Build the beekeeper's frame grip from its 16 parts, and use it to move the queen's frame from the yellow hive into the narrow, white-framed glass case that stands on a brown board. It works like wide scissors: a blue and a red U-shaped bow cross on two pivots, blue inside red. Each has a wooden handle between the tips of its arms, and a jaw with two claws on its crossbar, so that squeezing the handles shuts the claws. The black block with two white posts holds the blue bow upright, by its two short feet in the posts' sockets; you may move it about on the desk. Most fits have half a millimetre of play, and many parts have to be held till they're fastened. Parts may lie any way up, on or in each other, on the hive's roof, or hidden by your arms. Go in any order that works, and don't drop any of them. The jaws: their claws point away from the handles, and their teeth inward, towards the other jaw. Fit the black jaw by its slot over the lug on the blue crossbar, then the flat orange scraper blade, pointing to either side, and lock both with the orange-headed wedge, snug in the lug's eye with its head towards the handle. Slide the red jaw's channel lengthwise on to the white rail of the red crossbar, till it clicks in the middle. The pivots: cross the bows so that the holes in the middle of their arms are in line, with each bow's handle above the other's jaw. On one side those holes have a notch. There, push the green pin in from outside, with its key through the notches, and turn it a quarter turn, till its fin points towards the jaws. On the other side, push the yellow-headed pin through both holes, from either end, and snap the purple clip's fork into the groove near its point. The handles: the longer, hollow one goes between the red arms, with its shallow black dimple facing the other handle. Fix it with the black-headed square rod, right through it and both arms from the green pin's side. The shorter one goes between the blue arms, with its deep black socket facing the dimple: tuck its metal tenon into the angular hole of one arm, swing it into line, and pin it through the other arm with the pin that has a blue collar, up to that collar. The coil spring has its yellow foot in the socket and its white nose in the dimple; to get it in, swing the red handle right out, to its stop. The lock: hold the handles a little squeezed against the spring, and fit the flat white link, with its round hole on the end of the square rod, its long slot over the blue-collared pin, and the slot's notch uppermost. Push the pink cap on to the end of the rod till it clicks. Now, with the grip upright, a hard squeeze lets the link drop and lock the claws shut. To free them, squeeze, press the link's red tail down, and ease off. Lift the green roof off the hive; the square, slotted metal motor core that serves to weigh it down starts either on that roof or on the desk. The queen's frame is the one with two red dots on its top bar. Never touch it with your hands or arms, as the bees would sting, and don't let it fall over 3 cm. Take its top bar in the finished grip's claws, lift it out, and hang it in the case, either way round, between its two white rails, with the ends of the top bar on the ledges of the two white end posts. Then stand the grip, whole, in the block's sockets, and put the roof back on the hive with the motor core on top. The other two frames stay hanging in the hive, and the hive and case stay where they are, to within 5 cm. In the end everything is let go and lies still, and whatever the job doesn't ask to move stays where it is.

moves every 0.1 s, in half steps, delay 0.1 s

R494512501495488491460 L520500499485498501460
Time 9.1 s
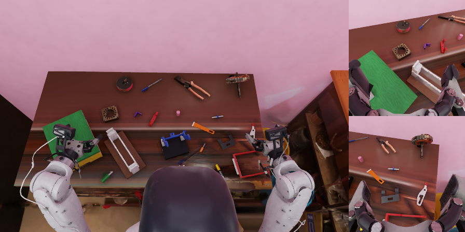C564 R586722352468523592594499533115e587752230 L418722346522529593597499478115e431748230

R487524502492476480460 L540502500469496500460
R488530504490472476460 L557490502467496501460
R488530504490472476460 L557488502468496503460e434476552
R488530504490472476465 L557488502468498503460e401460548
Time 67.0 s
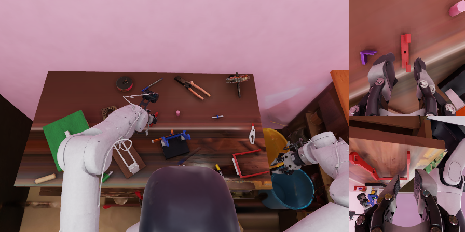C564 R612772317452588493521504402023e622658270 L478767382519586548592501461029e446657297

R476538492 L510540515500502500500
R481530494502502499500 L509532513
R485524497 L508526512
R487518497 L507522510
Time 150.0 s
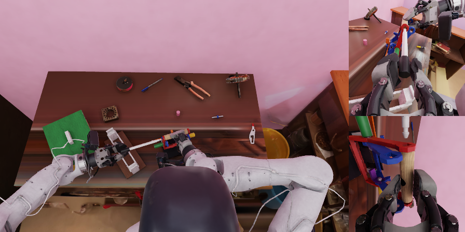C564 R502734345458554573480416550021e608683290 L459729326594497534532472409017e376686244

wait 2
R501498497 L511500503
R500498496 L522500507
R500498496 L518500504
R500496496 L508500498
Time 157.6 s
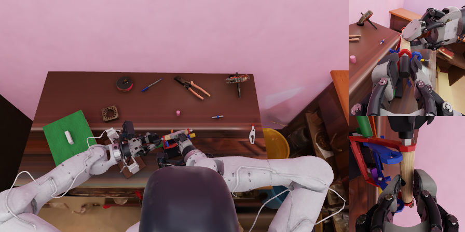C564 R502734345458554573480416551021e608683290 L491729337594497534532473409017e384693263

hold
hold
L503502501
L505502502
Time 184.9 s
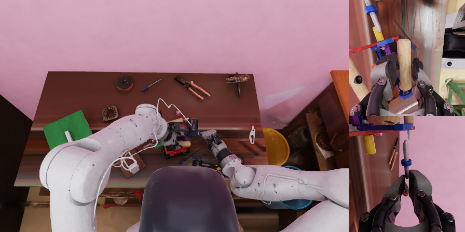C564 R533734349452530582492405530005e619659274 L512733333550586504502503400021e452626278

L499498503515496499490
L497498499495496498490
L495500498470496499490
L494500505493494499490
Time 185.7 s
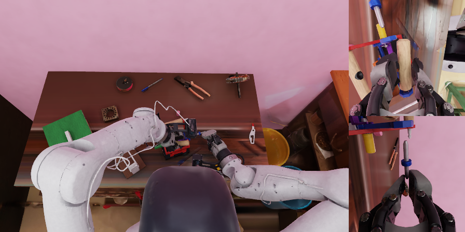C564 R533734349452530582492405530005e619659274 L512734333550586506507503400021e449626278

L500498504
hold
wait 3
L497500504502496499490
L496500502502490499490
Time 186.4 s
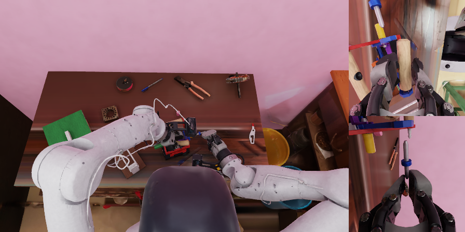C564 R533734350452530582492405530005e619659274 L512733334551586507508503400021e448626278

L496500500501488497490
L493500499502490499490
L494500501500488500490
L495500503500486500490
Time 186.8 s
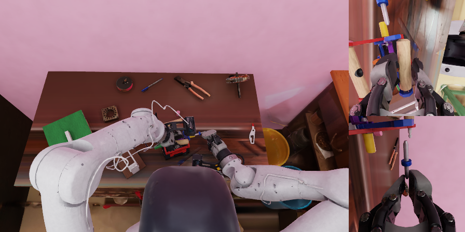C564 R533734350452530582492405530005e619659274 L511733334551585512517504402021e448625277

L496500505500486500490
L497500504500486500490
L497500504500486500490
L497500504498486501490
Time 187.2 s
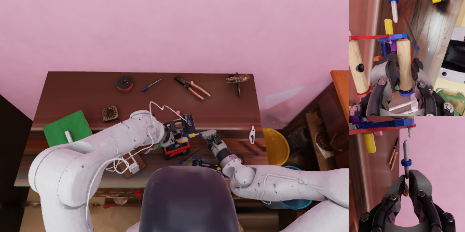C564 R533734350452530582492405530005e619659274 L511733336550585518527504404021e449624276

L498500501498492501490
Le492500502
hold
hold
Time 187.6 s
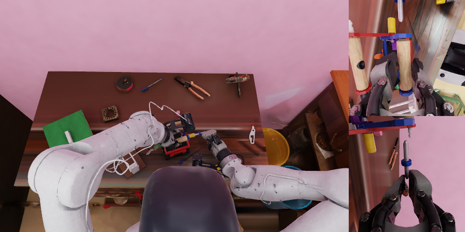C564 R533734350452530582492405530005e619659274 L510733337548585519531504405021e448624276

hold
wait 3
R495500498501500497496
R488500495
R481502489500496496496
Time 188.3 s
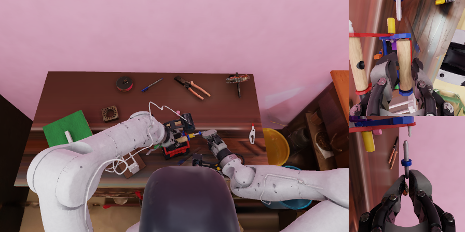C564 R533734350453531583491405530005e619659275 L510733336549585519531503405021e448624276

R481502489500496496496
R485500492
R485500492
R486500494
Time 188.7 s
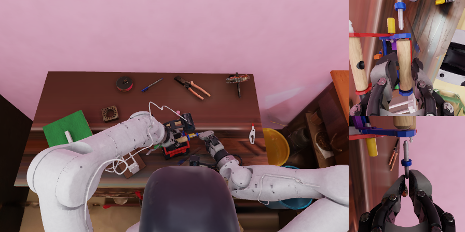C564 R530734348453532582489405530005e617658277 L510733336549585519531503405021e448624276

R486500494
R487500496
R487502493
R487502493
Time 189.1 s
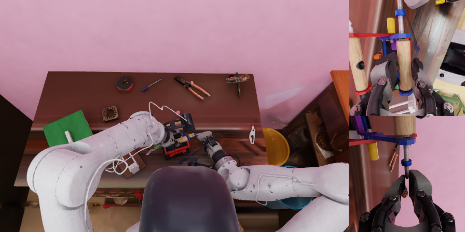C564 R529734348453531583489405530005e616659278 L510733336549585519531504405021e448624276

R485502492e498510505
R486502494e502510504
R490502494
R492502493
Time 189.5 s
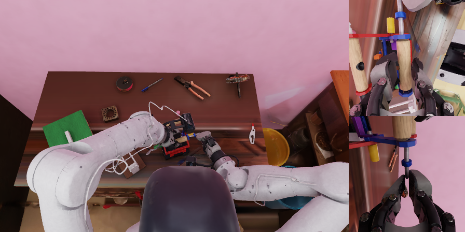C564 R527734348453531583489405530005e616660279 L510733336548585519531503405021e448624276

R495502496
R495502496
R495502494
R495502496
R495502496
R495502496
R495502496
R495502496
R495502496
R495502496
R499500498 L501498502503498496490
R505500502503500501496 L501496502504498494490
R505500502 L499496503
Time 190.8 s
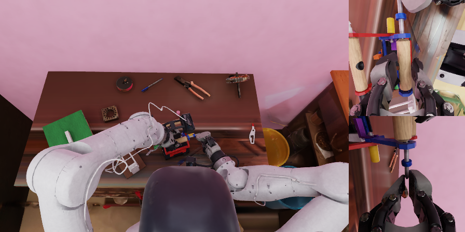C564 R527734347452531582489405529005e616660279 L511733336551584520531504405021e447624276

R504500503 L496498500
R500500500 L496500502
R497500499 L496500502
R493500499 L496500502
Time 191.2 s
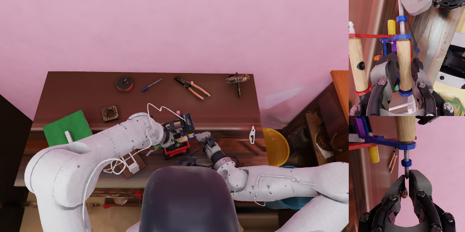C564 R527734347453530583489405529005e615660279 L511733336551584520531504405021e447624276

R492500497 L496500502
R496500500 L496500500
L496500500
L496500502
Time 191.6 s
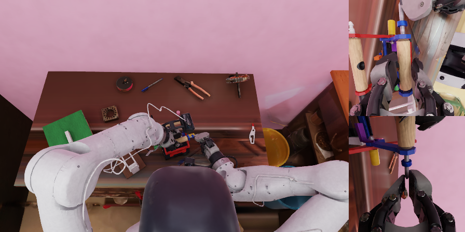C564 R526734347453530583489405529005e614660280 L511733336551584520531504405021e447624276

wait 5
R497500499
R492500497498502501496
R488500495
R486500494
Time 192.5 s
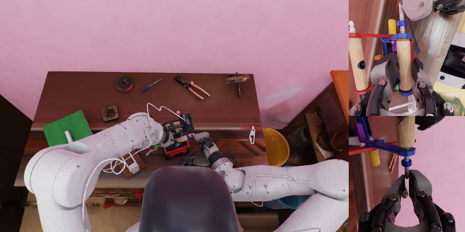C564 R525734347454531583490405529005e613660281 L510733337551584520532504405021e447624276

R485500492
R482500491
R487500493e502510504
R490500494e506510499
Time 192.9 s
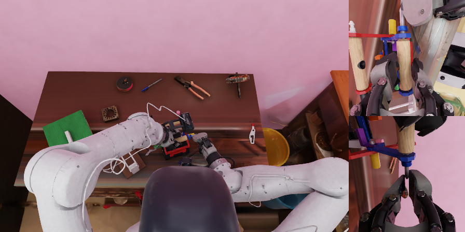C564 R523734346454531583490405529005e612661282 L510733337551584520532504405021e447624276

R495502496
R496500497
R498500496
R498500496
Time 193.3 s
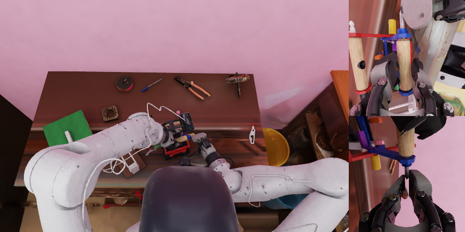C564 R523734346454531583490405530005e613662282 L510733336551584520531504405021e447624276

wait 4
R500500500
R501500502
R501500502500502500514 L500500500500500500514
R501500502500502500512 L500500500500500500514
R501500502500500500509 L500500500500500500512
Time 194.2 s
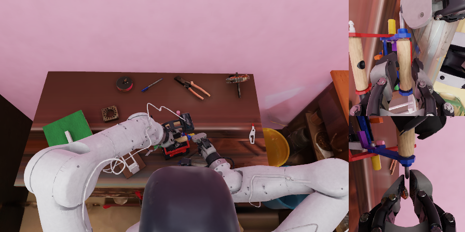C564 R523734346454531583490405530015e613662282 L510733336551584520531504405031e447624276

hold
R502498504
R504498503
R504498503
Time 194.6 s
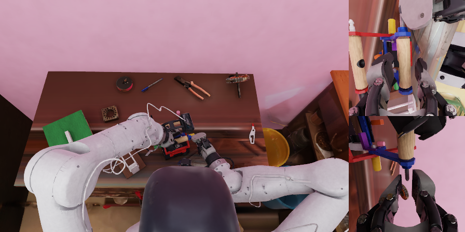C564 R523734346453531583490405530016e614661281 L510733336551584520531504405034e446623275

R519490479500502500509 L489482497
R534480456502504499509 L478466493
R530482462500504500506 L481468498
R517492516503506501500e512506489 L486472498
R514498562504510500500 L484470495
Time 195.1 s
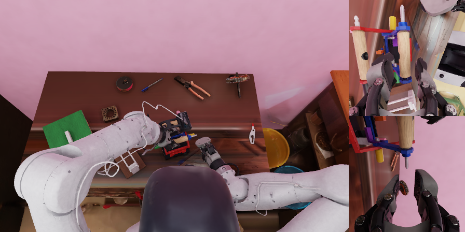C564 R527732341454530584490405529024e617661278 L507728335551584520531503405034e444621272

R515500578504514500500 L480464497
R525492570505516502500 L488476499
R537486564505518502500 L496490500e487498497
R544484559504518503500e509514495 Le490502503
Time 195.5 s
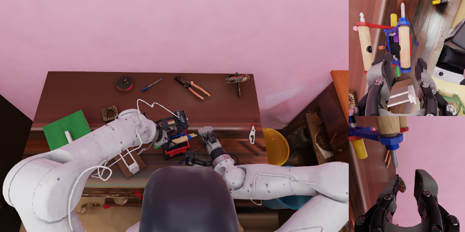C564 R533730356464528589494404527024e616663279 L505723334551584520531504405034e441619269

R532500531491520509500e512518494
R518518504478520514500
R505526484472518516500
R500524478471518517500
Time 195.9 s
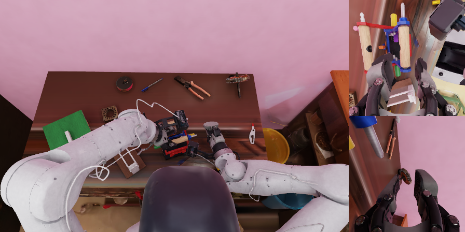C564 R537735356473539588507410542024e618665278 L505723334551584520531504405034e441619269

R512530476472520515500
R526534480473520514500
R545542483474524511500
R555544485476526510500
